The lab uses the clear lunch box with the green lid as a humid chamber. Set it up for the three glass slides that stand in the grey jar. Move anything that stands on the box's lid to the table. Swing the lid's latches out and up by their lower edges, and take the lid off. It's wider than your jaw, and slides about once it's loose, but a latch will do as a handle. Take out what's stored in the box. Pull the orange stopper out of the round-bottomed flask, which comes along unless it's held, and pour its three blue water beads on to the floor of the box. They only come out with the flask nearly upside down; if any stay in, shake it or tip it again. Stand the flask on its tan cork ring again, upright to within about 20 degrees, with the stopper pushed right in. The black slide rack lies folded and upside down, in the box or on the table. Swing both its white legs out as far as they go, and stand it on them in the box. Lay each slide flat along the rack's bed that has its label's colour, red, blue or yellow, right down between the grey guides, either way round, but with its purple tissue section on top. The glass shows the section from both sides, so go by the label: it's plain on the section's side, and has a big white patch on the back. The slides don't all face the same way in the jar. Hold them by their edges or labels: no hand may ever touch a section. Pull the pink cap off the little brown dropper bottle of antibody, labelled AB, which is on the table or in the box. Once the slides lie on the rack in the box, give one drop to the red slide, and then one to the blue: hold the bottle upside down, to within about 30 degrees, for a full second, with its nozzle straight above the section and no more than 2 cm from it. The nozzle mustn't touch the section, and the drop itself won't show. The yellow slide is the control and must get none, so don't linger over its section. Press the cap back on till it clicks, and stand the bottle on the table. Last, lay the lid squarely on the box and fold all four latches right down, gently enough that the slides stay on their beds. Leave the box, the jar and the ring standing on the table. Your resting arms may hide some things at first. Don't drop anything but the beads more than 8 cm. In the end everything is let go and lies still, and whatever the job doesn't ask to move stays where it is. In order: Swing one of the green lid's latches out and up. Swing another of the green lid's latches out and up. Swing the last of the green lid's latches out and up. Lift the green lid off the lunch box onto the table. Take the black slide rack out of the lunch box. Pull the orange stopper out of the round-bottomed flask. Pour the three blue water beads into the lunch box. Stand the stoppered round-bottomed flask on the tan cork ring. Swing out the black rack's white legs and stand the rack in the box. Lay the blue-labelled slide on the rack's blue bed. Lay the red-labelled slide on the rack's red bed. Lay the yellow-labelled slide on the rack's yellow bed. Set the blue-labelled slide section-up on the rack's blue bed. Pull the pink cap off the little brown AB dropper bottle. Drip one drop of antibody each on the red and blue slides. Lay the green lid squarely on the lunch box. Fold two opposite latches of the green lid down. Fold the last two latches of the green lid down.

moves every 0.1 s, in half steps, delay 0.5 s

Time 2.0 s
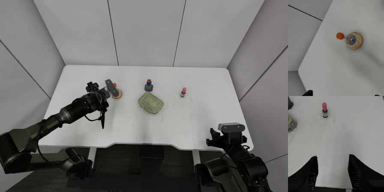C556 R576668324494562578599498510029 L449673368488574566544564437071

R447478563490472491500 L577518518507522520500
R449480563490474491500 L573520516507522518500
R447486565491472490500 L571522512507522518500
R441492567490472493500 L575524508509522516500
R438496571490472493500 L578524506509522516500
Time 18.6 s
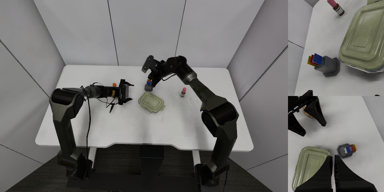C556 R507672394456583536539481590000 L485711398573556539492564424071

R492532494494498498500 L510492501
R492546492492498494500 L508490502
R492526496 L508492502
R492524494496500498500 L506492502
R494522492496500498500 L506492500
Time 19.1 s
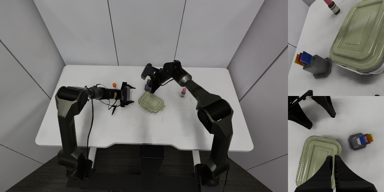C556 R508685392461588527538489592000 L487717398575555536493561421071

R494524492496500498500 L504494500
R494520494496498498500 L504496498
R492508498 L502496498
R490500501502500502500
R490496501502500502500
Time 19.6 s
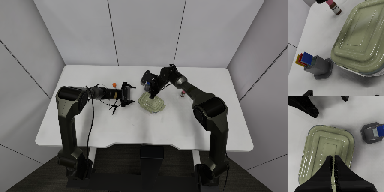C556 R509698389466593517537497593000 L488717398575555537494561421071

R488492503
R488490503504500502500
R488488505
R488488505504500502500
R490488505
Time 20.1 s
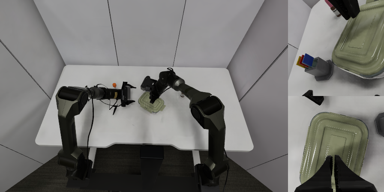C556 R510707386470595510537502593000 L489716398576554536494561421071

R490484507
R488478507506500504500
R487476511506500504500
R487474511508500504500
R487472511508500506500
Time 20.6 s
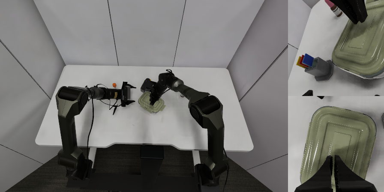C556 R510710384471596507537504593000 L489716398576554536494561421071

R487470511508500506500
R489470513508500504500
R491474512508500504500
R494482508506500504500
R498492504
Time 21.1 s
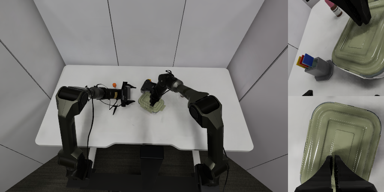C556 R511712383472596505537505593000 L489716398576554536494561421071

hold
hold
hold
R506514502500492500500 L512508501
R508526506500486498500 L522516505
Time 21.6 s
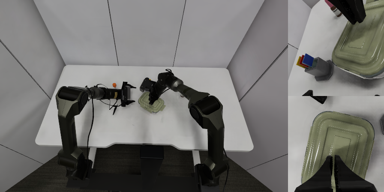C556 R509709385470595509537503593000 L489716398576554536494561421071

R508532504498486498500 L530522506
R508538504496492500500 L531528510
R504528504 L517524511
R502528502 L513522511
R504530498 L511520513
R504528496 L509518512
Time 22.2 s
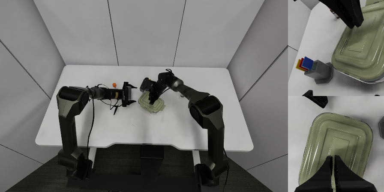C556 R509709385470595509532501595000 L491716398577553536494562422071

R506524496 L505514510
R506518496 L502512506
R506516496 L504510504
R506516496 L506510502
R506516496 L506510502
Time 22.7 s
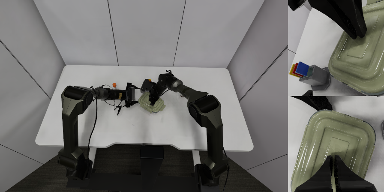C556 R509713386469595508530501595000 L495719399577553536494562422071

R506516496 L506508500
R506516494 L506508500
R504514494 L504506500
R504514496 L504502500
R504512496 L504496500
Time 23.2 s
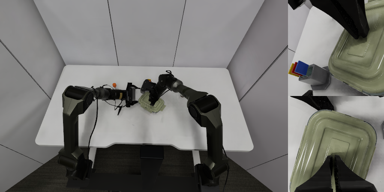C556 R509713387469595509530501595000 L495720400576553536494562422071

R504512496 L504490500
R504512496 L504486500
R504512496 L504486500
R504512496 L504486500
R504512496 L504488500
R504512496 L504488500
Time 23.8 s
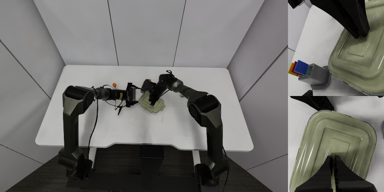C556 R509713387468594508530502595000 L495720400576554537494562422071

R504512496 L504488500
R504512496 L504490500
R504512496 L504494500
R504512496 L504496500
R504512496 L504496500
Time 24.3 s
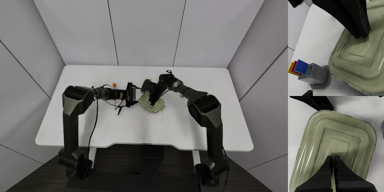C556 R509713387468594508530502595000 L495720400575554537494561421071

R504512496 L504496500
R504512496 L504498498
R504512494
R504512494
R504512496
R504512494 L500498502
R504512496 L498498504
R504512494 L496498506
R502512494 L494500506
R502512494 L491500510
R504512494 L489498513
R504512494 L485498517
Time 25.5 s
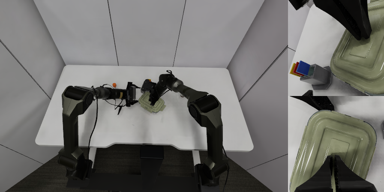C556 R509713387468594508530502595000 L495719400576554537494561421071

R502512494 L481498519
R504512494 L481500517
R504512492 L483500515
R502512492 L483494515
R502512492 L481486517
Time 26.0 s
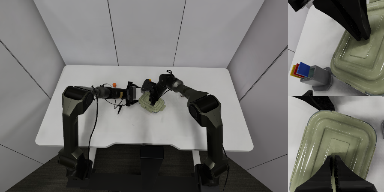C556 R509713387468594509530502595000 L496718400576555536492562422071

R502512492 L483480515
R502512492 L483472513
R502512492 L483470511
R504512492 L486472509
R502510492 L486486507
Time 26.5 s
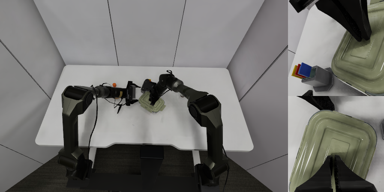C556 R509713387468594509531501595000 L495718400577554535492561421071

R502510492 L488488509
R502510492 L490490509
R502510492 L490490509
R502510492 L490492509
R502510492 L490494509
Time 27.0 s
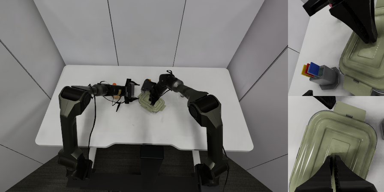C556 R509713387468594509531501595000 L494714401576554535493561421071

R502510492 L490500509
R502510492 L490502509
R502510492 L492502506
R502510492 L494502504
R502510492 L494504504
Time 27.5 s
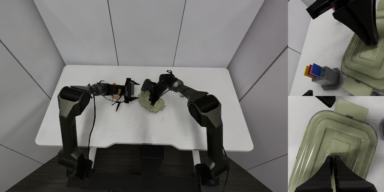C556 R509713387468594509531501595000 L494712401577554535493561421071

R502510492 L496504504
R502510492 L496504502
R502510492 L496504502
R502510492 L498504500
R502510492 L498504500
R502510492 L500504498
R502510492 L500504498
R502510492 L500504498
R502510492 L500504498
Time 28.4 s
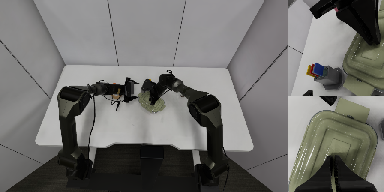C556 R509713387468594509531501595000 L493711402577553536494562421071

R502510492
R502510492
R502510492
R502510492
R502510492
R502510492 L498498500
R502510492 L500494498
R502510492 L502494498
R502510492 L502494498
R502510492 L502494498
R502510492 L502494498
R502510492 L500494498
R501510490 L500494498
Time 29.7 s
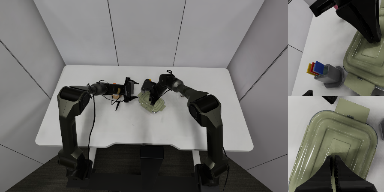C556 R509713387468594509531501595000 L493712403576554537494562422071

R502510492 L502496498
R502510492 L502498498
R501510490
R501510490
R502510492 L502494498
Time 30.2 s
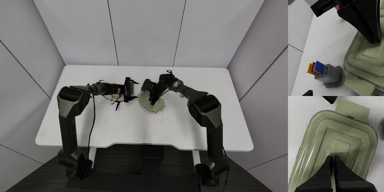C556 R509713387468594509531501595000 L493711403576554537494561421071

R501510490 L502490500
R501510490 L502492500
R501510490 L500496500
R501510490
R501510490
R501510490
R501510490
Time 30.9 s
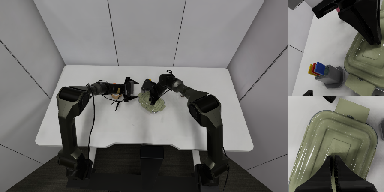C556 R509713387468594509531501595000 L493710402576554536494561421071

R502510492
R501510490
R501510490 L480482497
R502510492 L460466492502500498500
R501510490 L446448501508488496500
R501510490 L444440507510476495500
R502510492 L441434513514466495500
R501510490 L437430517516458497500
R501510490 L429438518514454497500
R501510490 L421446516510450497500
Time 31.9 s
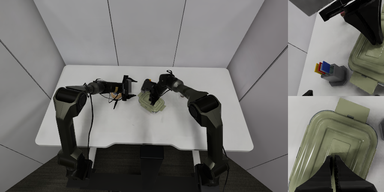C556 R509713387468594509531501595000 L489706403576552538495563423071

R501510490 L417462512504450500500
R501510490 L412476510500450500500
R501510490 L410494507494450500500
R501510490 L410510503488450501500
R501510490 L414526496482450501500
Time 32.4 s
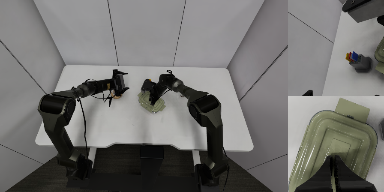C556 R509713387468594509531501595000 L478690406567544560514571431071

R501510490 L415538492476452501500
R501510490 L423550484472456499500
R501510490 L429558478468460498500
R501510490 L440568467464464498500
R502510492 L448572463460466496500
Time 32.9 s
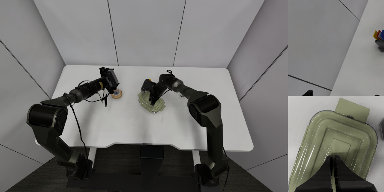C556 R509713387468594509531501595000 L461684408544543579537571440071

R502510492 L460574454458468492500
R501510490 L469574448460466492500
R502510492 L480554459468482494500
R502510492 L490548458468484494500
R501510490 L498538466474494491500
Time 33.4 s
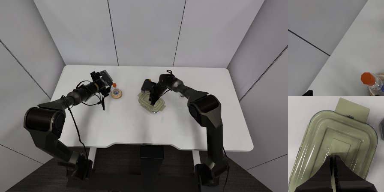C556 R509713387468594509531501595000 L447692405521558579553561441071

R502510492 L504548452465492486500
R502510492 L515552443461492480500
R501510490 L521556435457490476500
R502510492 L532556430455492474500
R502510492 L542556428453494472500
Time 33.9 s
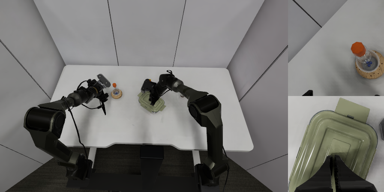C556 R509713387468594509531501595000 L441701397510572568567546441071

R501510490 L552552427452496470500
R502510492 L563546431454500468500
R502510492 L571536438458502464500
R501510490 L577528444460504462500
R501510490 L586518454464506460500
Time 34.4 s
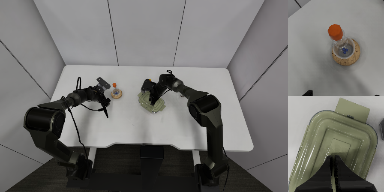C556 R509713387468594509531501595000 L445708387518584551576522438071

R502510492 L592512459466506458500
R501510490 L596506467468508456500
R501510490 L599500473470508455500
R502510492 L601498483474510453500
R501510490 L602496489476510453500
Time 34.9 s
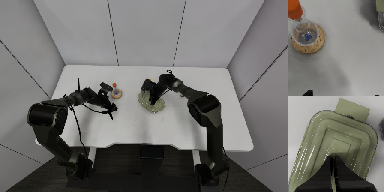C556 R509713387468594509531501595000 L457714376536588529579488440071

R501510490 L574498492482508467500
R502510492 L566498495486506471500
R502510492 L562500499489506473500
R501510490 L562502499488506471500
R502510492 L554500497489506475500
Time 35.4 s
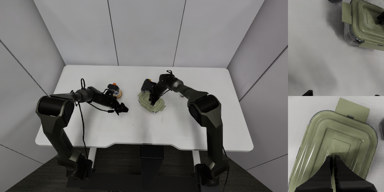C556 R509713387468594509531501595000 L475714373561579513570456443071

R502510492 L546500496491506478500
R501510490 L540500496491504480500
R501510490 L536500496493504482500
R502510492 L532500494493504484500
R501510490 L530498494495506484500
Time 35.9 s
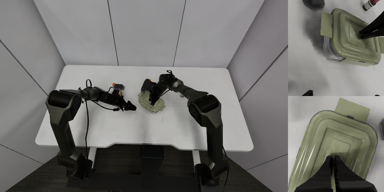C556 R509713387468594509531501595000 L486714375574567507560440447071

R501510490 L530498494495506484500
R502510492 L530500494495506484500
R501510490 L526498491495504488500
R501510490 L519498489495504490500
R502510492 L515498489498504492500
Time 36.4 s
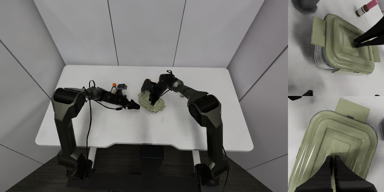C556 R509713387468594509531501595000 L492714376579561505555433450071

R501510490 L511500489498506494500
R501510490 L511500487498506494500
R502510492 L511500487498506494500
R501510490 L509500490498504494500
R501510490 L506500494
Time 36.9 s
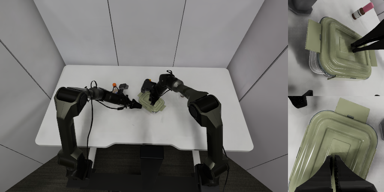C556 R509713387468594509531501595000 L494714377582557505552430450071

R502510492 L504500496
R501510490
R501510490
R502510492
R501510490
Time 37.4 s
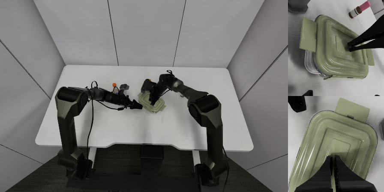C556 R509713387468594509531501595000 L496714376583555503549429450071

R501510490 L512510497
R502510492 L524520497498498502500
R501510490 L530526496
R501510490 L530526502
R501510490 L518520507
R501510490 L516514509
R501510490 L515512511
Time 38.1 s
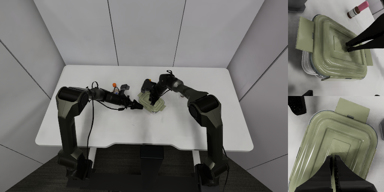C556 R509713387468594509531501595000 L497714375584554502548428450071

R501510490 L511508511
R501510490 L505506512
R501510490 L501502512
R501510490 L501500514
R501510490 L503500516
